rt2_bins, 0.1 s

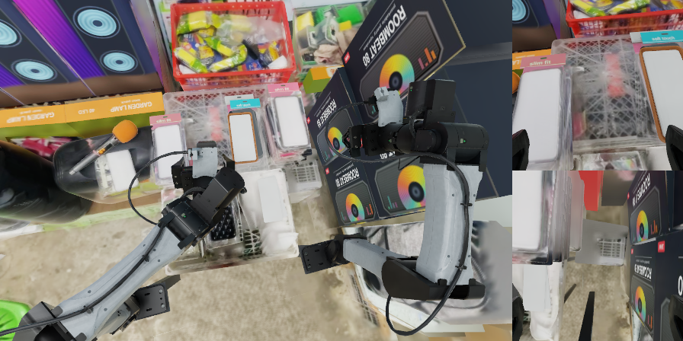R 273 -355 302, 43 1 -90, 1 -100 0, 98. L 316 30 206, 82 -7 -57, -11 -99 -3, 98. Camera 97 23 879, 24 -17 -96, -23 -97 11

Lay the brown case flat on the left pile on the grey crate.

0 128 128 128 128 128 128 0 130 122 124 127 127 128 0
